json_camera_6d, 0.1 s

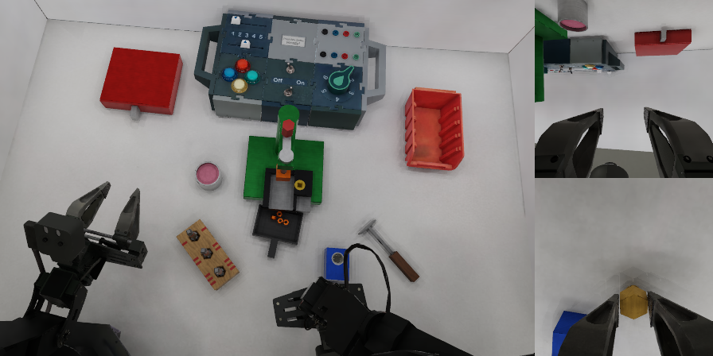R 86 231 708, -1 29 96, -99 15 -6, 23. L -234 24 605, 22 -79 57, -97 -24 5, 45. Camera 774, 1 -29 -96
{"right": {"position": [0.086, 0.231, 0.708], "rotation": [0.165, 0.944, -0.287, -0.986, 0.154, -0.062], "gripper": 0.023}, "left": {"position": [-0.234, 0.024, 0.605], "rotation": [-0.093, 0.566, 0.819, -0.970, -0.237, 0.053], "gripper": 0.045}}

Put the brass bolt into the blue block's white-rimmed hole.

{"right": {"position": [0.086, 0.230, 0.705], "rotation": [0.164, 0.944, -0.287, -0.986, 0.153, -0.062], "gripper": 0.000}, "left": {"position": [-0.234, 0.024, 0.605], "rotation": [-0.093, 0.565, 0.820, -0.970, -0.238, 0.053], "gripper": 0.046}}
